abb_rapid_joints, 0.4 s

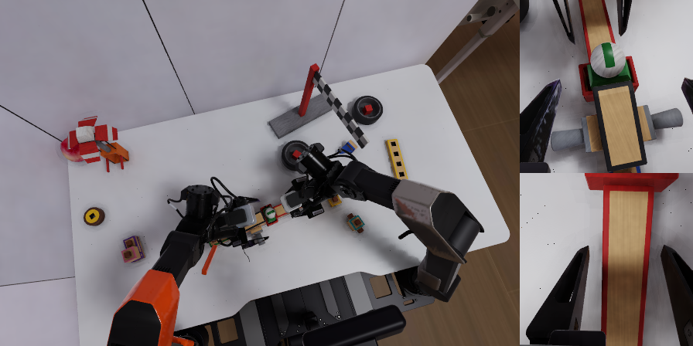R joints 36 117 -80 31 29 -59, 282 -26 40, -6 56 -83, 99 16 3, 53. L joints -27 103 -53 5 -48 51, 262 64 89, -2 -83 -56, -100 2 0, 92. Camera 177 86 823, 27 -7 -96, -26 -97 0
T_ROB_R: MoveAbsJ [35.8,117.2,-79.9,30.7,28.6,-59.0], vmax, fine, tool0;
T_ROB_R: g_MoveTo 52.6;
T_ROB_L: MoveAbsJ [-26.6,102.8,-53.2,5.3,-48.2,51.0], vmax, fine, tool0;
T_ROB_L: g_MoveTo 91.8;

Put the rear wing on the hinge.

T_ROB_R: MoveAbsJ [35.4,114.8,-83.9,37.7,27.8,-58.3], vmax, fine, tool0;
T_ROB_R: g_MoveTo 53.8;
T_ROB_L: g_MoveTo 93.0;
